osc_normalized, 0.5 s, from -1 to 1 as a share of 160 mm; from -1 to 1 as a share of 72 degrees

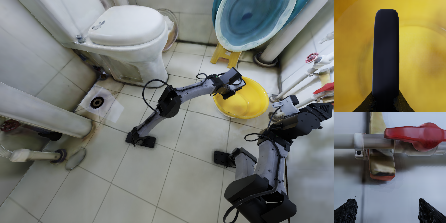R 237 -501 283, 61 -79 6, -3 6 100, 60. L 396 -229 121, 41 -54 -74, -85 -52 -8, 13. Camera -82 5 734, 40 19 -90, 22 -97 -10

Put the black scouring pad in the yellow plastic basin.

[0.000, 0.000, 0.000, 0.000, 0.000, 0.000, -0.29, 0.110, -0.093, -0.345, -0.019, 0.028, 0.032, 1.00]
